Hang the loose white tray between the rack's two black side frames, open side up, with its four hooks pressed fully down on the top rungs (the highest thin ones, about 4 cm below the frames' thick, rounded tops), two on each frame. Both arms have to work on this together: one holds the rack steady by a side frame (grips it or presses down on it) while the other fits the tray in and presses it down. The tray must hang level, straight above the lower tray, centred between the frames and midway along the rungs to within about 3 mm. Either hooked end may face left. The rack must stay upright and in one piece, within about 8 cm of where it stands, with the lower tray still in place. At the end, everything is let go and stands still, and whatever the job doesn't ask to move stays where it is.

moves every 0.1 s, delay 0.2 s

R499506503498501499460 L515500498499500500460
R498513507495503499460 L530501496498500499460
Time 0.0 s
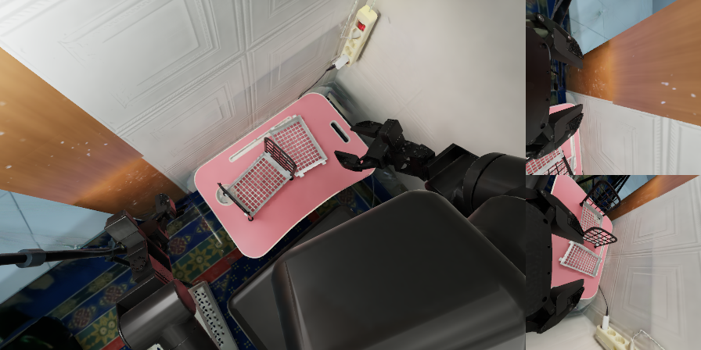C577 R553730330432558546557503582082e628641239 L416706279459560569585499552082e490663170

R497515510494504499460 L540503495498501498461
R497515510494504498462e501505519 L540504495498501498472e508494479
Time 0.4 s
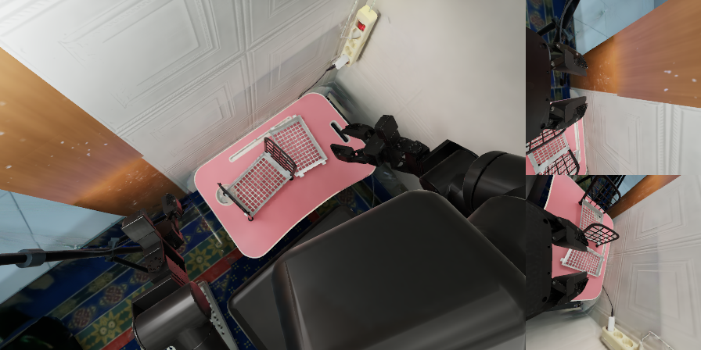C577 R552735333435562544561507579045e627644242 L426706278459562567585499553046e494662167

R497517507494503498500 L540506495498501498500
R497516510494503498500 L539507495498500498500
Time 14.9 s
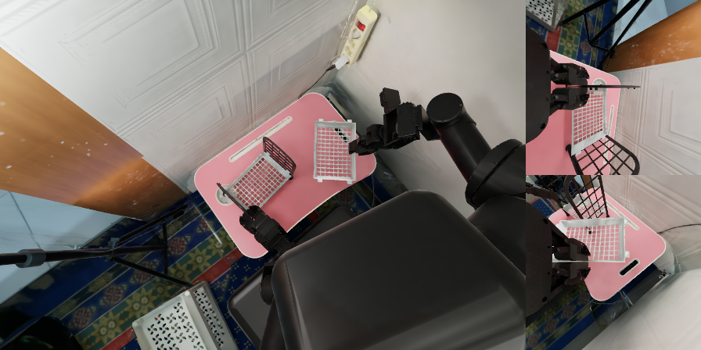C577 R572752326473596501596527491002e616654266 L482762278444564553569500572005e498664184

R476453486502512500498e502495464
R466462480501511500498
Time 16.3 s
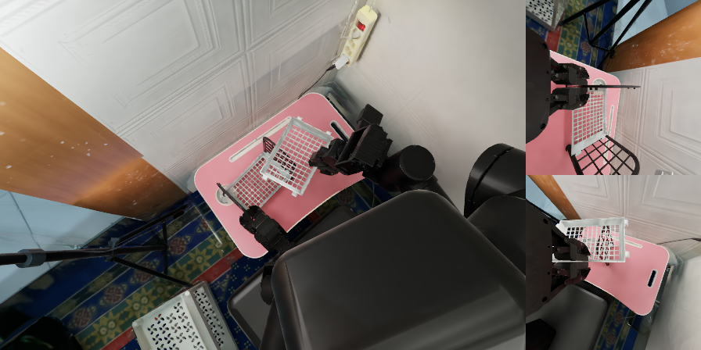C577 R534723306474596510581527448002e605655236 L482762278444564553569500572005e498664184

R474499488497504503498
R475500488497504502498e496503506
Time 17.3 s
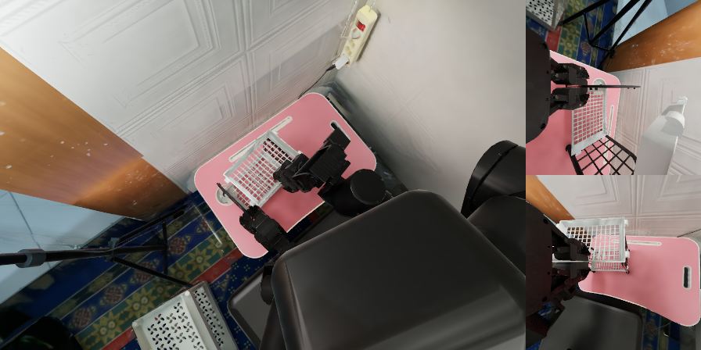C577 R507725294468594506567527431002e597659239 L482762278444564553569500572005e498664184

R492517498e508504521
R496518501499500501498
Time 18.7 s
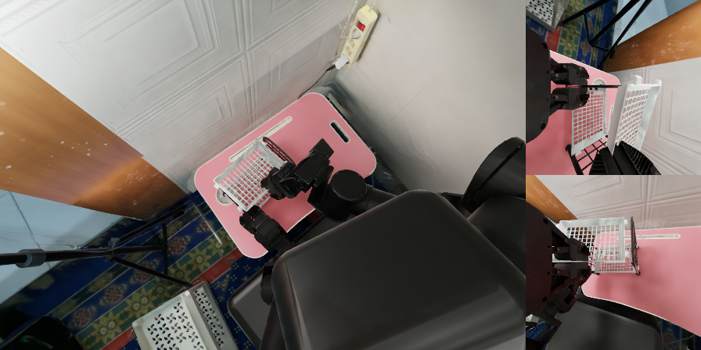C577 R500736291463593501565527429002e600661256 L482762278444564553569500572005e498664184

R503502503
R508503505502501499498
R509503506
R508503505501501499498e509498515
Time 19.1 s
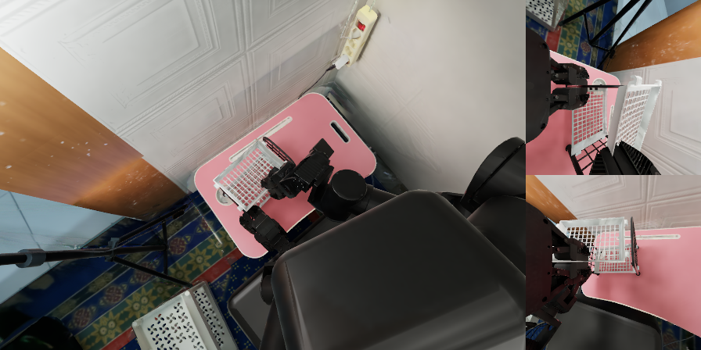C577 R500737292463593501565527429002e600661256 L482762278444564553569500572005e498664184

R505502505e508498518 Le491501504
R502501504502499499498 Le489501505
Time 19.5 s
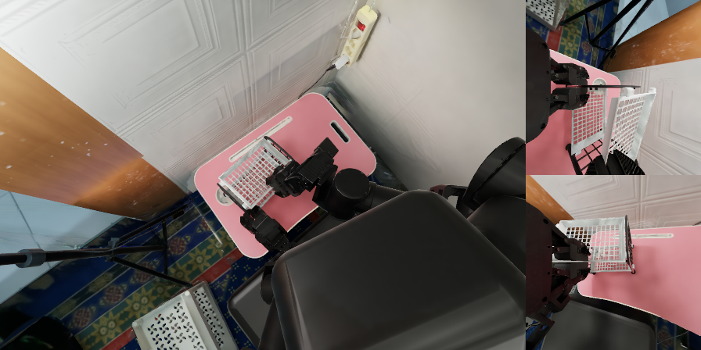C577 R503738293465593503565527429002e603660260 L482762278444564553569500572005e497664184

R501507502501500499498
R501507502e499500510
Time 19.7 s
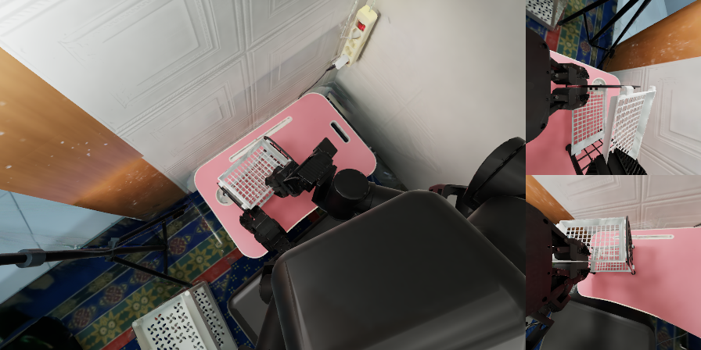C577 R503739293465593503565527429002e603661260 L482762278444564553569500572005e496664185

R501506503502500498498e500500511
R502504504503500497498 L498500499501500500496e490500502
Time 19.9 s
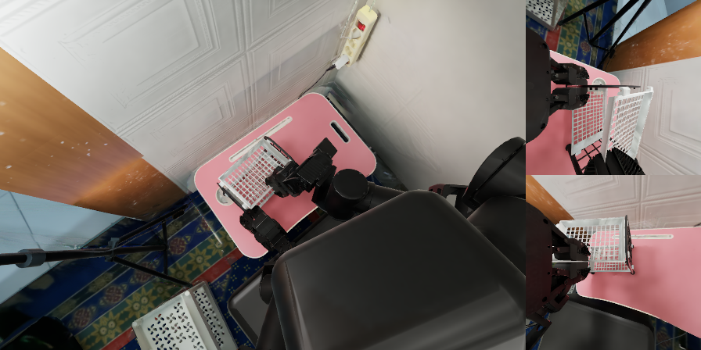C577 R503740293465594504565527429002e602661261 L482762278444564553569500572005e496664185

R501505502504500497498 L498500498e489500502
R502507502504501496498 L498500500501501500496
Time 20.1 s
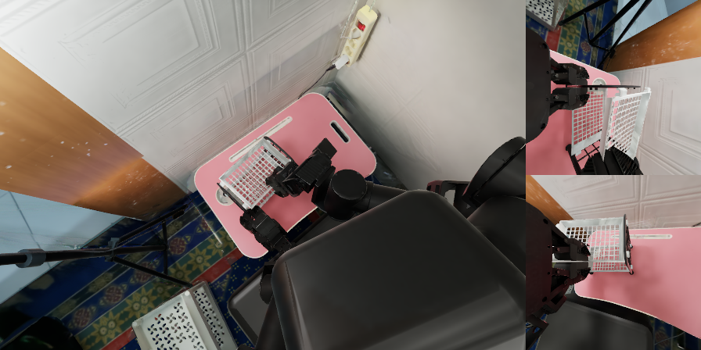C577 R503741294466594505566527430002e602661263 L482762278444564553569500573005e495664185

R501507501505501495498
R500507500505500495498e490503506
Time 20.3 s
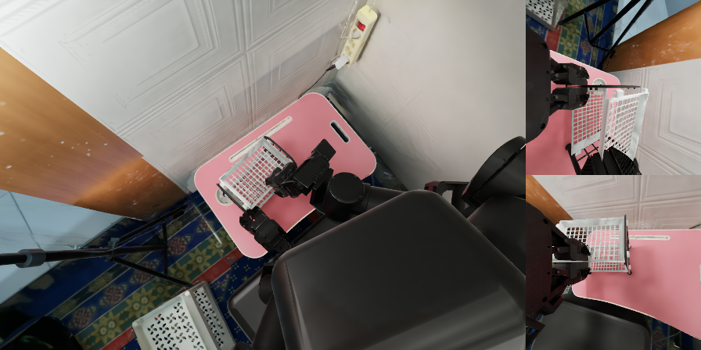C577 R504742294468595508566528431002e601661263 L482762278445564553569499572005e493665185

R500507500505500495498e491502508
R501507501505500495498
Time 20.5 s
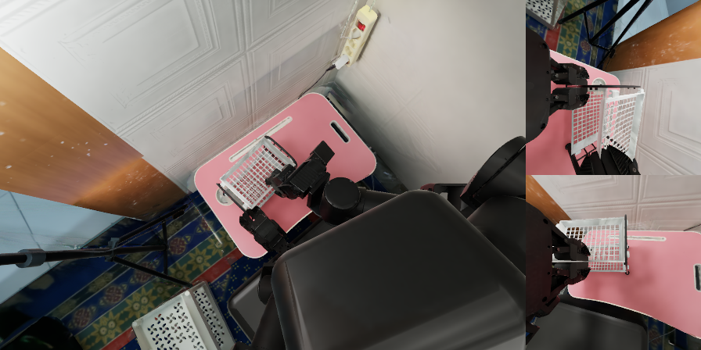C577 R504743294472595511567528431002e599661263 L482762278445564554569499572005e493665185

R499504499503500497498 L500500500499500500496
R497502497 L500500500498500501496e495500506
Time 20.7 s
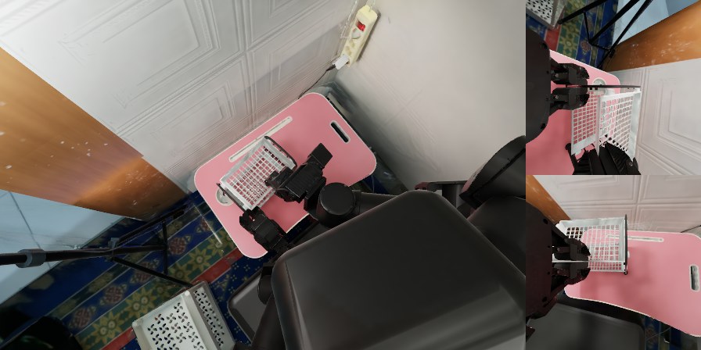C577 R504745294476596515568528433002e597662264 L482762278445564554569499572005e493665185

R497502498501500499498 L501500501e495500507
R498502499e496501508 L501500502
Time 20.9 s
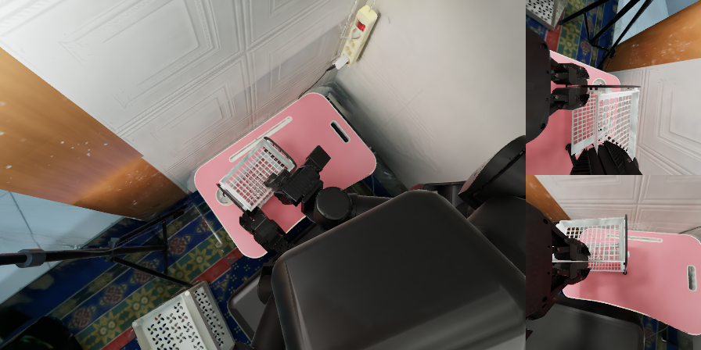C577 R503745294476596516569528433002e596662264 L482763277445564553569500572005e493665186

R499502498501500498498e496500509
R500503500503500498498 L502499501
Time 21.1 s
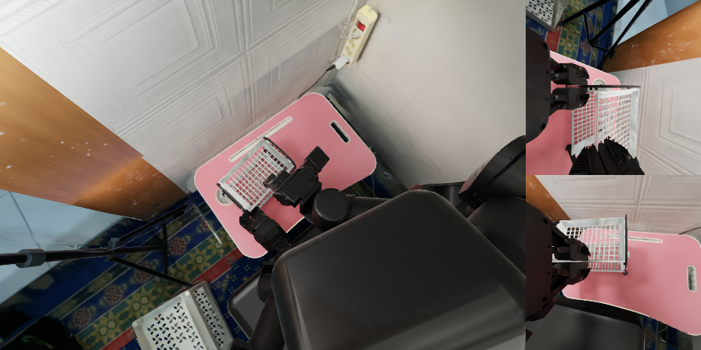C577 R503745293477596516568528433002e595662264 L481763278444564553569501572005e492665187

R500504500502500498498
R501505500501500498498 L501500501
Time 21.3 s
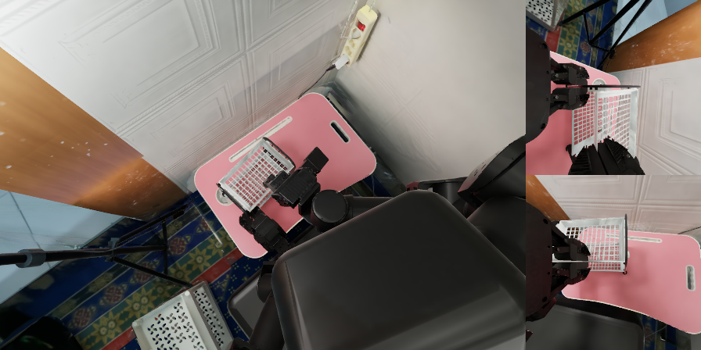C577 R503746293478596518569528433002e595663265 L481763278444564553569501572005e492665187

R500505500
R501505500e497500509
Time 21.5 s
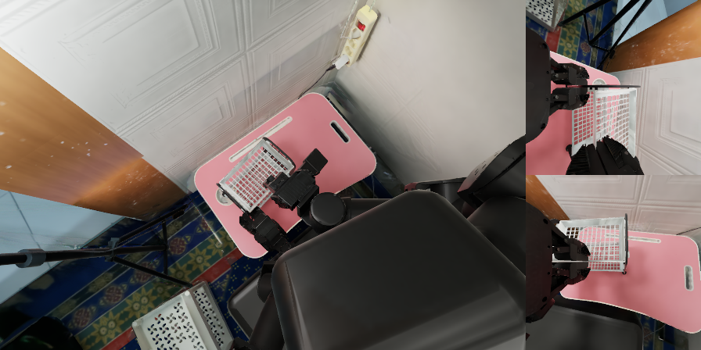C577 R503746293479596519569528433002e594663265 L482763278444564553569501572005e491665187

R501506501500500499498e497500511 Le495500505
R501505501499499498498 Le494500505
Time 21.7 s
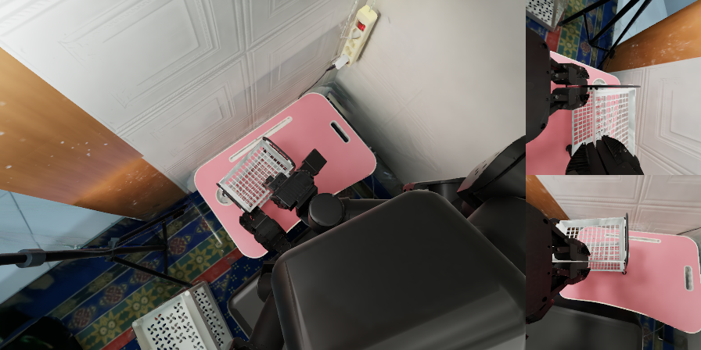C577 R502747293479596519569528433002e593663266 L482763278444564553569501572005e491665187

R501506500
R502505501
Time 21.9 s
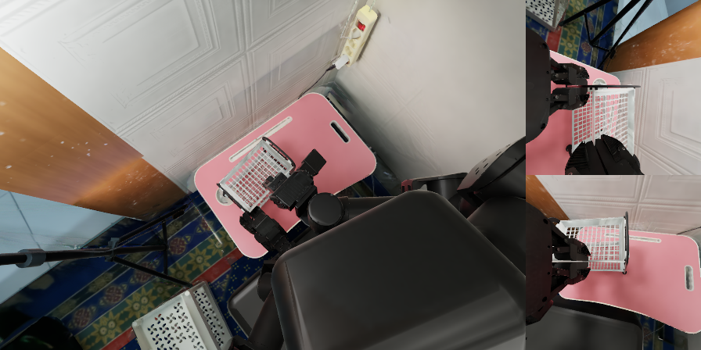C577 R502748293480596518569527433002e592663268 L482763278444564553569501572005e490665188

R502504500
R502503500
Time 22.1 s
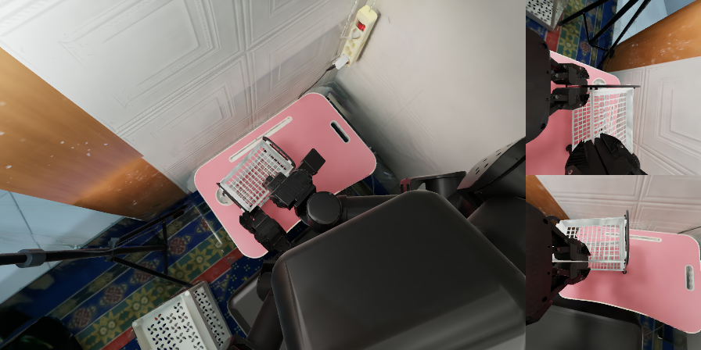C577 R502749293480596518570527434002e592663268 L482763278444564553569501572005e490665188

R502503500
R502503500
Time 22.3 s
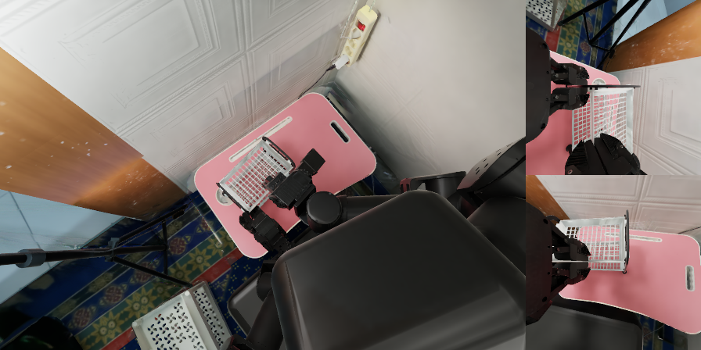C577 R502749293480596518570527434002e592663268 L481763278444564553569501572005e490665188

R502503500
R502503500
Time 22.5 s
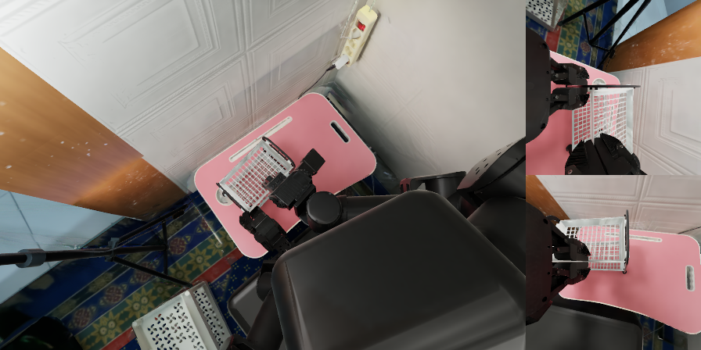C577 R502749293480596518570527434002e592663268 L481763278444564553569501572005e490665188

R502503500
R502503500
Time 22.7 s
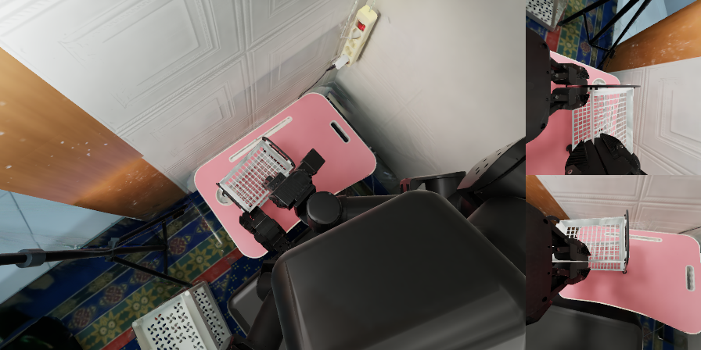C577 R502749293480596518570527434002e592663268 L481763278444564553569501572005e490665188

R502503500
R502503500
R503503500
R503503500
R502503500
R503501500500500499516 L500500500500500500522
R503499500500500499516 L500500500500500500522
R503499500500500499514 L500500500500500500519
R501499499500500500506 L500500500500500500508
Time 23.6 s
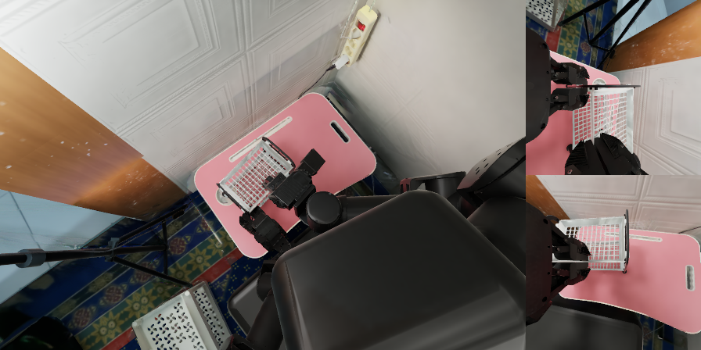C577 R503749293481596518570526434007e592663268 L482763278444564553569501572012e490665188

R501494498 L502496497
R503488497 L505493495
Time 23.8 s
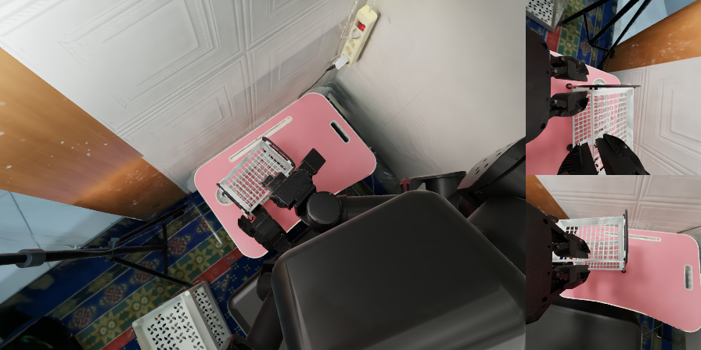C577 R503749293481597518570526434016e592663268 L482763278444564553569501572024e490665188

R505478494 L510490491
R506473492 L512489489
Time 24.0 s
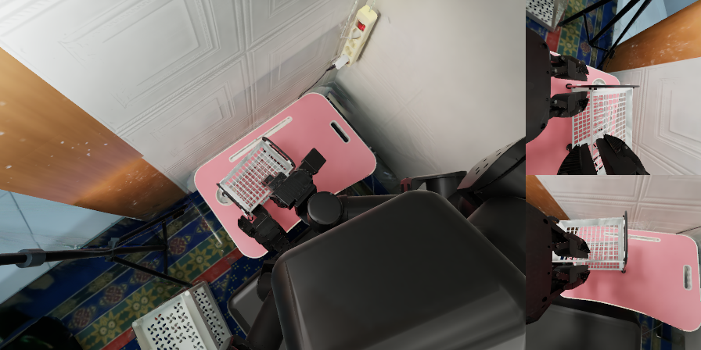C577 R503747293481596518570526434016e593663268 L482761277444564553569501572025e489665187

R503480493 L509493492
R504475493e508497507 L516484485
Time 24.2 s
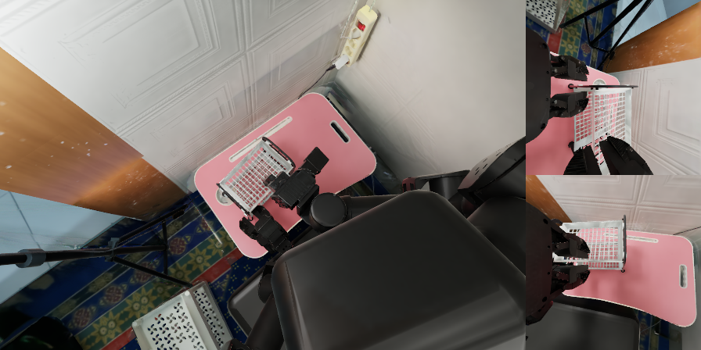C577 R505743293482597519570526434016e594662269 L484759276444564553569501572025e488664185

R508465491e510496508 L524473476
R502474494 L521482482
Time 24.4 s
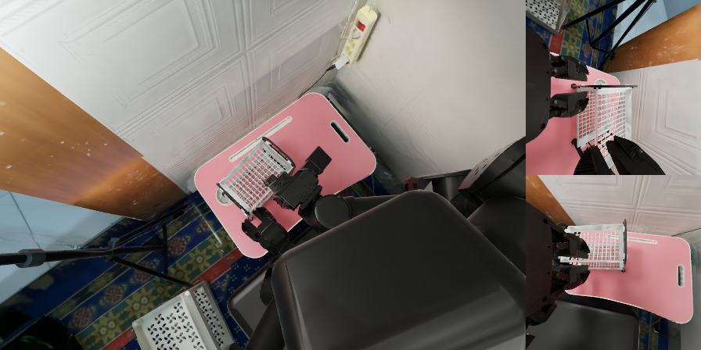C577 R505738291482597518570526433016e596662269 L486757274444564552569501573025e488664182

R498490496 L509495493
hold
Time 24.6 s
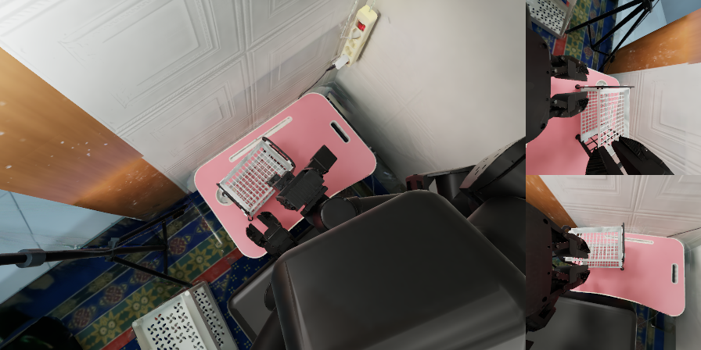C577 R507732290482597518570526433016e598661271 L490752269444564553569501572025e487664178

hold
hold
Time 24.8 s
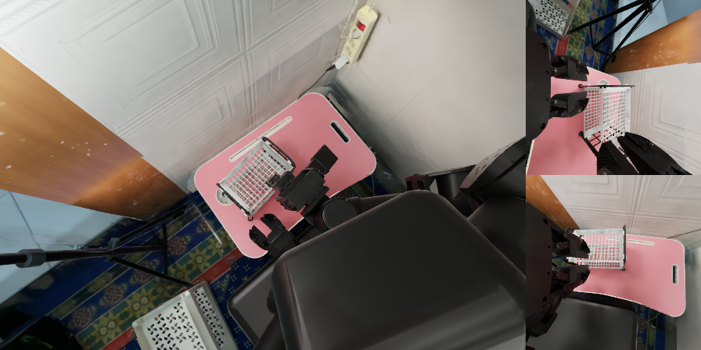C577 R507731290481596518570526434016e598661271 L492751269444564553569501572025e486664176

hold
hold
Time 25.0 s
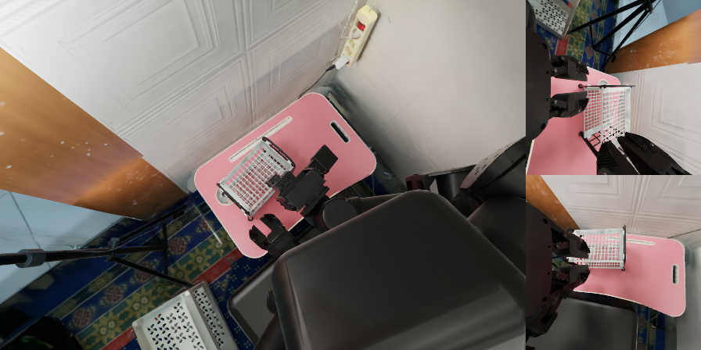C577 R507730290481596518570526434016e598661271 L492751269444564553569501572025e486664176

hold
hold
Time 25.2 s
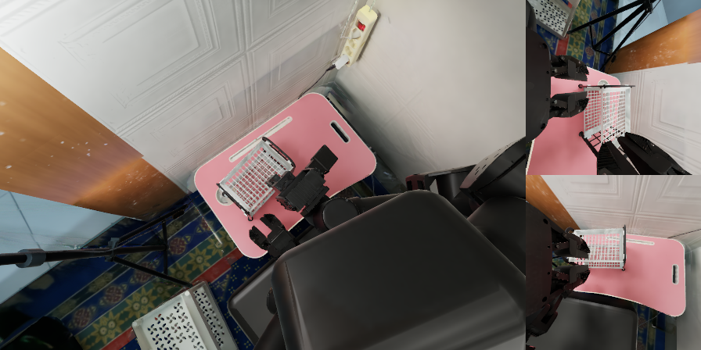C577 R507730290481596518570526434016e598661271 L492751268444564553569501572025e486664176

hold
hold
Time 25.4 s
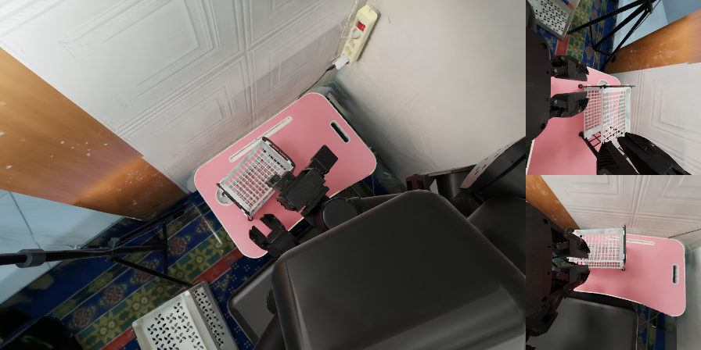C577 R507730290481597518570526434016e598661271 L491751268444564553569501572025e486664176

hold
hold
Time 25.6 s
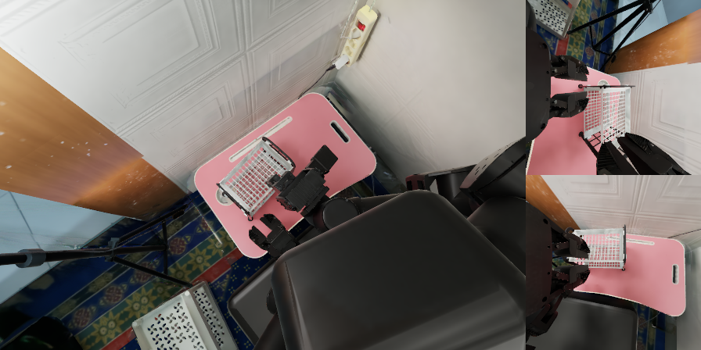C577 R507730290481597518570526434016e598661271 L491751268444564553569501572025e486664176

hold
hold
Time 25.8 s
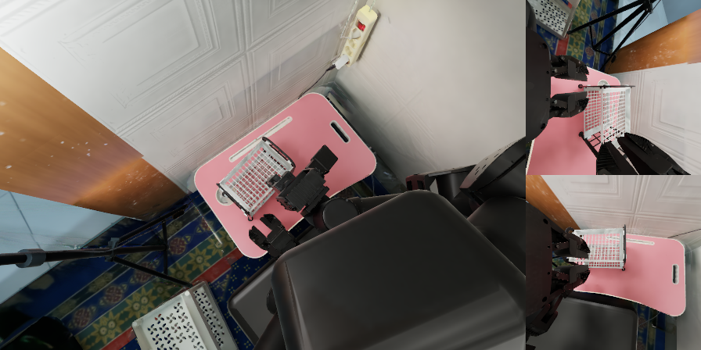C577 R507730290481597518570526434016e598661271 L491751268444564553569501572025e486664176

done
